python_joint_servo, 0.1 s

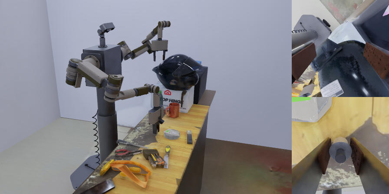R joints -18 68 -92 -107 -84 -97, 467 -167 45, 1 0 -100, -21 -98 0, 31. L joints -36 14 -110 68 -120 4, 289 470 406, -1 0 -100, 69 72 -1, 84. Camera 935 -1682 872, -32 88 -34, 94 34 0
right.servo_j([-0.307, 1.193, -1.597, -1.870, -1.465, -1.701])
right.gripper.move(0.031)
left.servo_j([-0.623, 0.239, -1.912, 1.179, -2.090, 0.074])
left.gripper.move(0.084)

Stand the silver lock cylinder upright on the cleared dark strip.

right.servo_j([-0.362, 1.285, -1.671, -1.934, -1.512, -1.556])
right.gripper.move(0.000)
